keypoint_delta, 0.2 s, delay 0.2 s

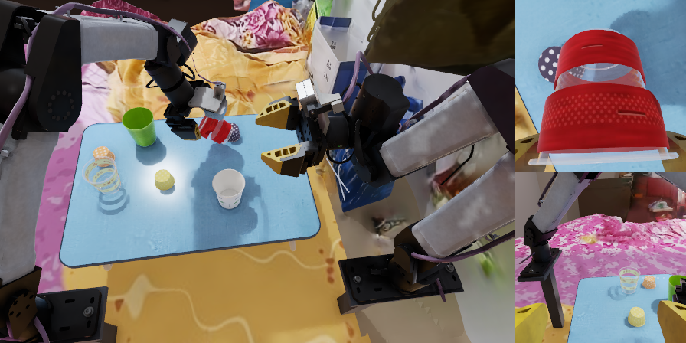R 36 400 320, -99 1 -12, -12 2 99, 73. L -102 574 498, 38 93 -1, -27 10 -96, 72. Camera 662, 5 84 53, 100 -6 0

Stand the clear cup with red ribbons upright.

R500500500500501504501501495 L512480501428517528450515510
